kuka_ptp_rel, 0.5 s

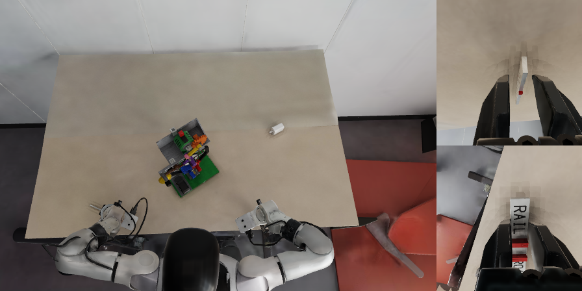R joints -57 -85 78 -33 -1 23 55, 190 -190 16, 0 0 -100, 89 45 0, 14. L joints -63 100 -101 -29 25 31 -48, 189 352 22, 16 42 -89, -93 36 0, 20. Camera 26 -43 1092, 38 1 -92, 4 -100 1

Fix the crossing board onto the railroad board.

R: GRIP(0.0)
L: PTP_REL {A1 0.05, A2 -0.05, A3 -0.17, A4 -0.04, A5 0.32, A6 0.16, A7 0.18}
L: GRIP(0.0)
